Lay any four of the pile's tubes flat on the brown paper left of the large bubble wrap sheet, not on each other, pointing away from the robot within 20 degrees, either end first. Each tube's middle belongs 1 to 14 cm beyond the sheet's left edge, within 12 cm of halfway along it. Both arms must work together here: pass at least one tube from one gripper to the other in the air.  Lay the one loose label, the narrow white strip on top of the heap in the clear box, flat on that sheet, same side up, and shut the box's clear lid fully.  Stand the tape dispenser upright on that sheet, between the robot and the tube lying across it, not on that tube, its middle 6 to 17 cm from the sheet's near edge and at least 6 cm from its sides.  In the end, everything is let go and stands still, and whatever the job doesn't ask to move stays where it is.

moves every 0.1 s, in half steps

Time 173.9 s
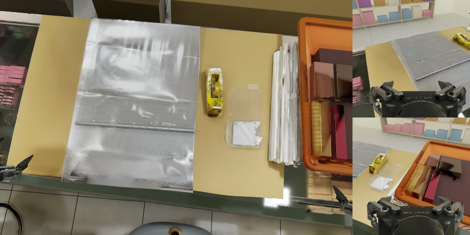C571 R617736290478558578596500527102e598700148 L390736314538558572588501453102e377704172

R499498506e505500503
R497494521502498500500e516496510
R494488541506496501500e531492522
R491482562508496501500e545488532
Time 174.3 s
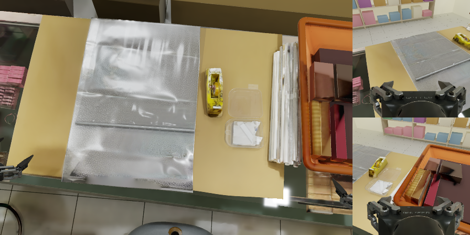C571 R616734296477556580596499528102e602699152 L390736314538558572588501453102e377704172

R485480581510496501500e559486546
R476476597510494503500e569482561
R467476610511494504500e576478576
R459476621511496506500e580474589
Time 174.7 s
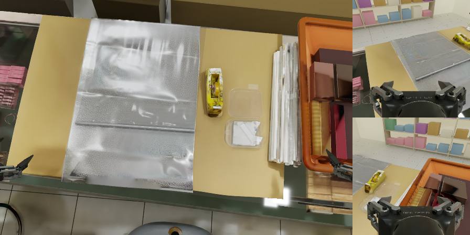C571 R612728317474548584596499530102e616695165 L390736314538558572588501453102e377704172

R446480627509496507500e578472604
R436486631505496509500e576470618
R424494632504498512500e570470633
R418506631499502510500e559468643
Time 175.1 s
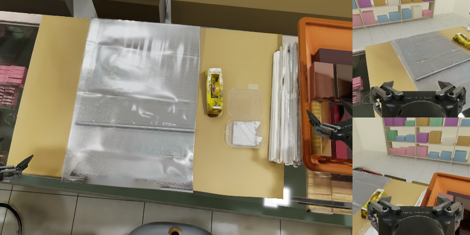C571 R599725344472542586596505529102e630689189 L390736314538558572588501453102e377704172

R407520625495504509500e546468653
R396532616491504509500e532470661
R388546605487504508500e516474665
R386558591483506507500e500472666
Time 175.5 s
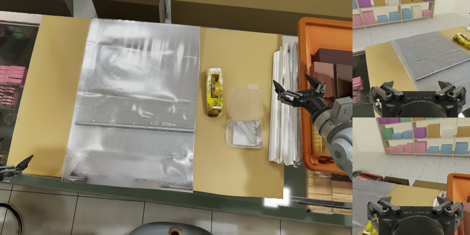C571 R579732367473546584596514523102e635684221 L390736314538558572588501453102e377704172

R386568575480508503500e483474664
R387578557477510497500e470478656
R388586536477510493500e457482650
R392588520477508491500e447484637
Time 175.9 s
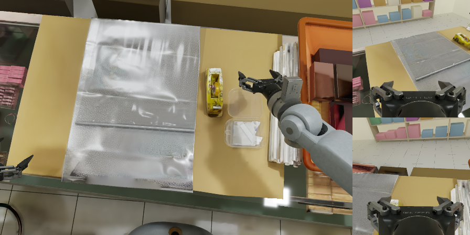C571 R558748377481560578598515512102e629679252 L390736314538558572588501453102e377704172

R402588504474508490500e439488624
R414582492476508487500e435490610
R425574483480506487500e435492596
R436568475482506486500e437494580
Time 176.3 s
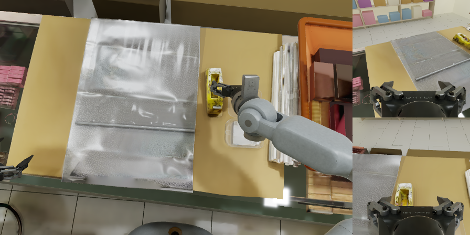C571 R542763375492573568600508504102e617677273 L390736314538558572588501453102e377704172

R450556473484506486500e443498567
R460542475486504488500e451498552
R473530482491502491500e465498535
R484518490495502495500e479500519
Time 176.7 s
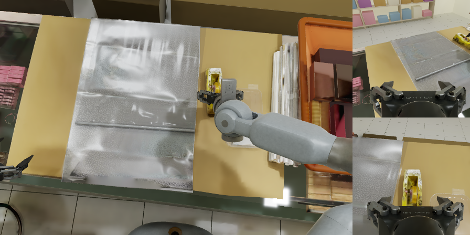C571 R535771371499578562600501501102e608677282 L390736314538558572588501453102e377704172

R495510495e491500507
hold
hold
hold
hold
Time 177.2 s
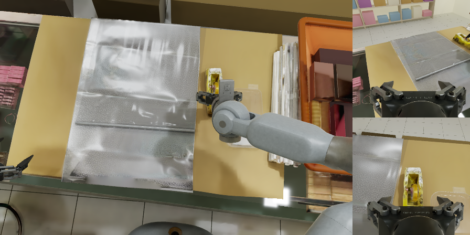C571 R534772370500579561600500500102e607677284 L390736314538558572588501453102e377704172

R499508504500500500478
R499514510500500500478
R498520512500502500484
R500520512
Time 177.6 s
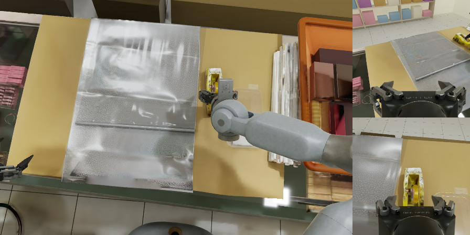C571 R534774372500579561600500500081e606678285 L390736314538558572588501453102e377704172

R497520510
R499520510
R499520510e484496512
R499518510e484492512
